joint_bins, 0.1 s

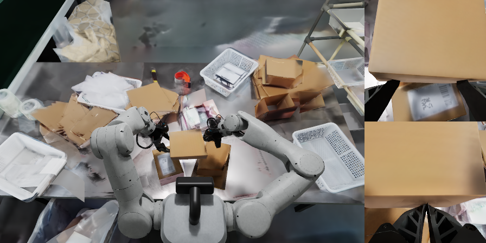R joints 18 -35 -18 -106 40 19 54, 423 -63 270, 13 53 -84, 93 24 29, 4. L joints 125 77 -90 -100 -106 -13 -56, 391 120 260, -8 -52 -85, -98 -9 15, 82. Camera -149 24 1281, 56 2 -83, 2 -100 -1

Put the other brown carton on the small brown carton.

128 130 127 130 128 126 131 13 132 130 125 131 126 131 126 255
